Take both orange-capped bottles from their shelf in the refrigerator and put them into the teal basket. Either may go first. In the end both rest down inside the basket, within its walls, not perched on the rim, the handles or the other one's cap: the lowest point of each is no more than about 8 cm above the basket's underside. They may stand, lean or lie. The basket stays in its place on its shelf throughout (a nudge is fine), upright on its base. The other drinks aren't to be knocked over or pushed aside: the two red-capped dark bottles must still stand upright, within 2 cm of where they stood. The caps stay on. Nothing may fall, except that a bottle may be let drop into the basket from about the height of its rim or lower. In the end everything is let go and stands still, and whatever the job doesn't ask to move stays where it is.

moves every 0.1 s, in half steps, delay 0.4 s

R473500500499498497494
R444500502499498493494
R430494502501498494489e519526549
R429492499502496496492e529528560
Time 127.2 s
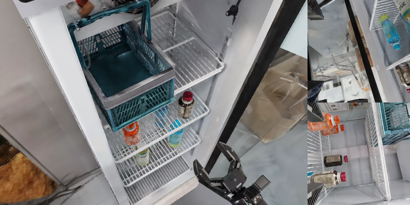C556 R538695342443489581580514558106e612693215 L507739296572529563542409495106e483715185

R426496497501494494489
R428498498499496493492
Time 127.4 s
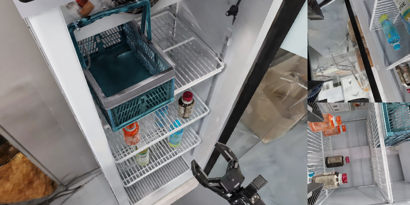C556 R537696342443491581580513558106e612694215 L507739296572529563542409495106e483715185

R429494499501496494489e503530563
R430492502501496494492e508530575
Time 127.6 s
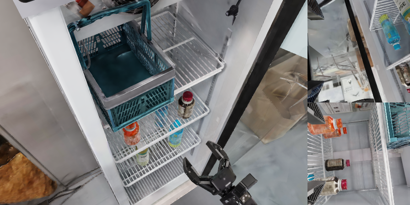C556 R528695343442492581581510558099e613697220 L507739296572529563542409495106e483715185

R427496500502494492489
R428496498501496494492
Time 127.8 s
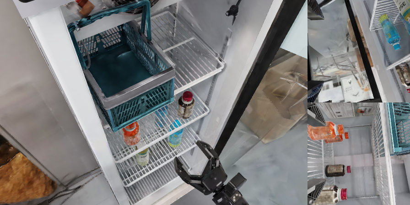C556 R521696343441494580580508560093e614700225 L507739296572529563542409495106e483715185

R430498506500496496490e478530569
R431498514500496496493e482528584
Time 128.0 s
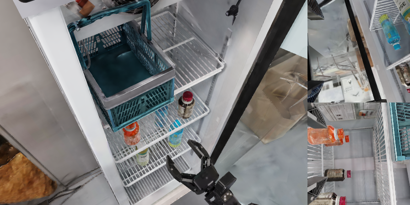C556 R514695343440496580580506560088e613703231 L507739296572529563542409495106e483715185

R438498519503496495493
R448498520501498498495
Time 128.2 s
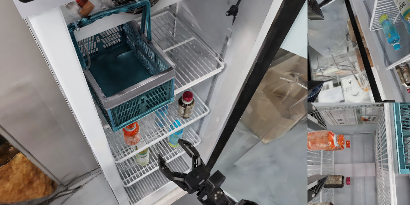C556 R507695343439497579579503562082e612706237 L507739296572529563542409495106e483715185

R461500521501498498500e483512558
R479500512e504502557
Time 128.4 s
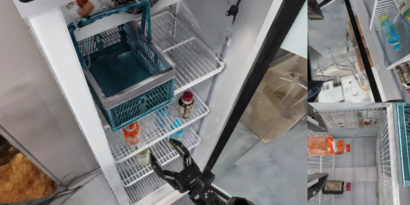C556 R500695344438499578578503562077e609709243 L507739296572529563542409495106e483715185

R485500513
R482502514
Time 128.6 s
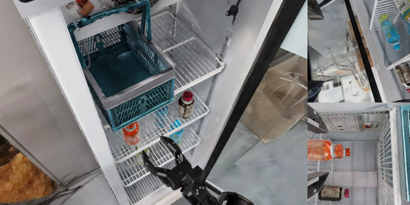C556 R495695346437499578578501563073e606711250 L507739296572529563542409495106e483715185

R484502515
R486502511e499500539
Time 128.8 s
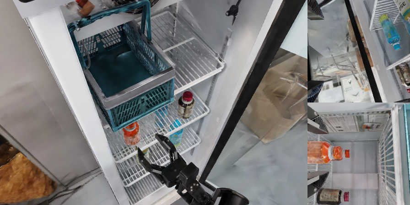C556 R491695348437500577577501563072e604712254 L507739296572529563542409495106e483715185

R486502511e503498544
R486498511
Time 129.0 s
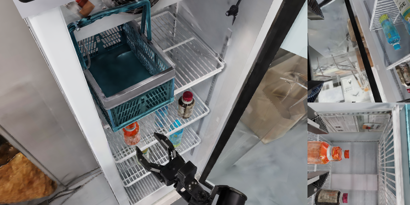C556 R490695349436499577577500564072e604712258 L507739296572529563542409495106e483715185

R487500509
R491502509
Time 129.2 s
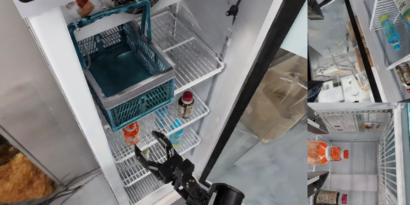C556 R489695350436500577577501564072e603713260 L507739296572529563542409495106e483715185

R493502505e501498521
R497502501e505498518
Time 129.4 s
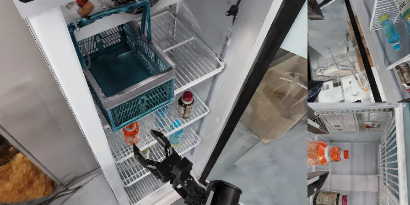C556 R488695351436500577577500564072e604712263 L507739296572529563542409495106e483715185

hold
hold
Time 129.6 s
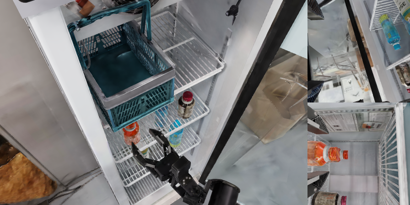C556 R486695352436499577577500564072e603713265 L507739296572529563542409495106e483715185

hold
R484502519
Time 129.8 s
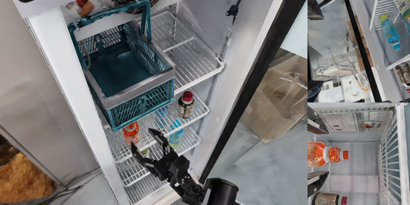C556 R486695353436500577577500564072e603712266 L507739296572529563542409495106e483715185

R471500537
R465498545499500497500
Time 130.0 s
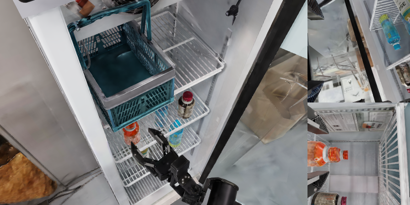C556 R486695353436500577577500564072e603712267 L507739296572529563542409495106e483715185

R467498546e467498551
R481496531e486494542
R483498525
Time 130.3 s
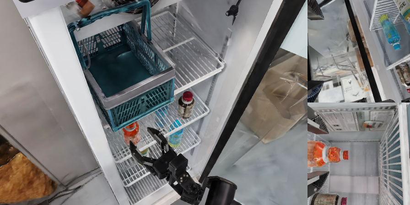C556 R484696355436500577577500564072e601713269 L507739296572529563542409495106e483715185

R481500526
R481498526
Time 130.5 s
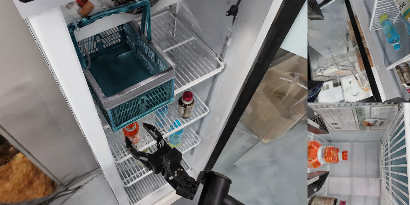C556 R480696359436501577577500564072e597713272 L507739296572529563542409495106e483715185

R487498518
R489500514500502500480e497492530
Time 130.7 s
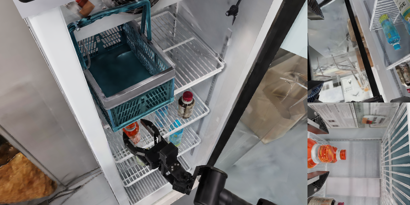C556 R479696362436501577577500564072e595712276 L507739296572529563542409495106e483715185

R489498514500500500480e500490533
R490498511502500501484
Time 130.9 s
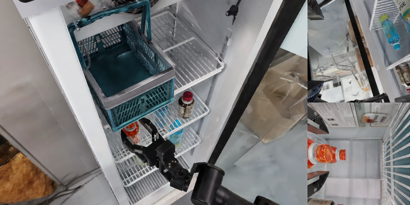C556 R477696365436501577577499564072e593712278 L507739296572529563542409495106e483715185

R496498505500500500460
R497500501500500500460
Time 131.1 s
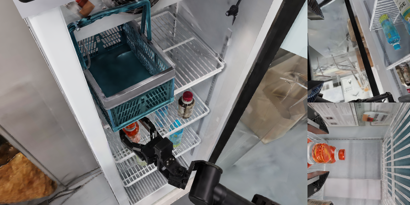C556 R476696366436501577577499564072e592712279 L507739296572529563542409495106e483715185

R499496502500500500460e507492517
R500498500500500500463e509492518
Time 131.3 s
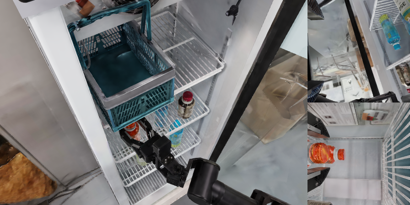C556 R474695368436501577577500564055e592711283 L507739296572529563542409495106e483715185

R500486500500500500463
R500478500500500500463
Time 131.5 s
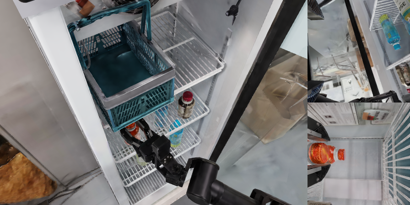C556 R474696368436501577577499564041e592711283 L507739296572529563542409495106e483715185

R500478500
R501480503
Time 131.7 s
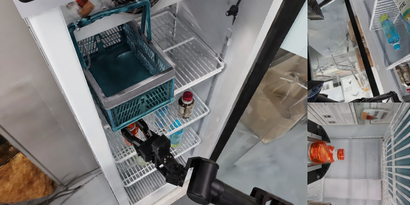C556 R474696368437501577577500563038e592711284 L507739296572529563542409495106e483715185

R501488503
R501490503
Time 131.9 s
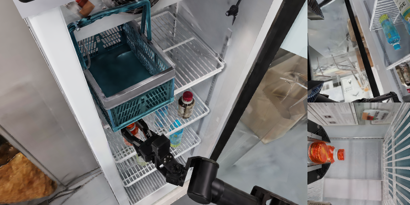C556 R474696368436502577577499564038e592710285 L507739296572529563542409495106e483715185

R501490503
R502492501
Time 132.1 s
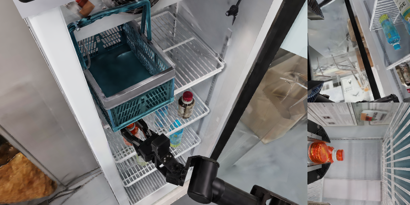C556 R474695368436502577577499564038e592710285 L507739296572529563542409495106e483715185

R500494500
hold
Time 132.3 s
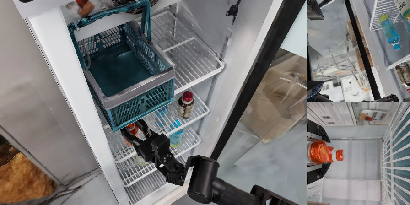C556 R474694368436502577577499564038e592710286 L507739296572529563542409495106e483715185

hold
hold
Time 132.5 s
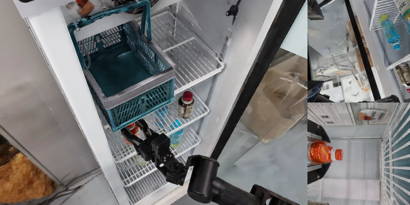C556 R474694368436502577577499564038e592710286 L507739296572529563542409495106e483715185

hold
R517492479502498501490
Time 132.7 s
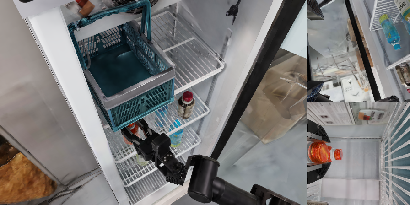C556 R474693368436501577577499564038e592710286 L507739296572529563542409495106e483715185

R531484459
R534474452499494502490
R530466452499492502490
R535448450502490501490
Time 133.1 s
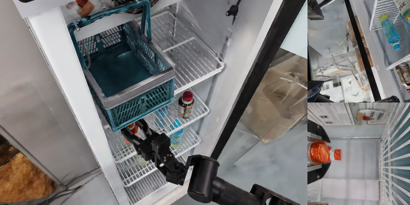C556 R474693367436501577577499564038e593710286 L507739296572529563542409495106e483715185

R534438443500488500490
R538424439502486501490
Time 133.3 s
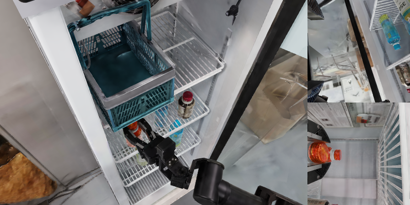C556 R477691363435501576576500565038e597710284 L507739296572529563542409495106e483715185

R540420435502484501490
R539416437502484501490
